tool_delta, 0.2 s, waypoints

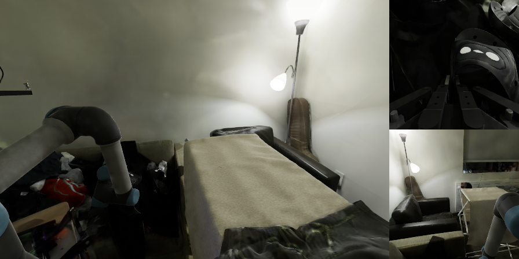R -499 653 932, -15 66 74, 96 27 -4, 6. Camera 447, -1 33 95, 100 3 0

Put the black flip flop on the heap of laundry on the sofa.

R500500500500500500495
